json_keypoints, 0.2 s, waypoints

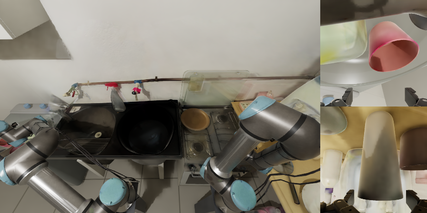R 366 -634 226, 36 -89 -27, 93 38 -1, 87. L 375 1262 133, 28 70 -65, -85 50 17, 88. Camera -106 58 970, 66 4 -75, 3 -100 -2
{"right": {"points": [322.7, -526.8, 257.9, 316.6, -654.2, 226.5, 415.5, -613.9, 225.7]}, "left": {"points": [340.9, 1177.7, 211.5, 329.1, 1289.0, 142.4, 420.2, 1235.0, 123.6]}}

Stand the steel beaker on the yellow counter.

{"right": {"points": [322.6, -525.8, 278.7, 315.9, -653.4, 247.3, 415.6, -613.0, 246.4]}, "left": {"points": [340.8, 1177.8, 212.0, 329.0, 1288.7, 142.4, 420.5, 1235.0, 124.5]}}
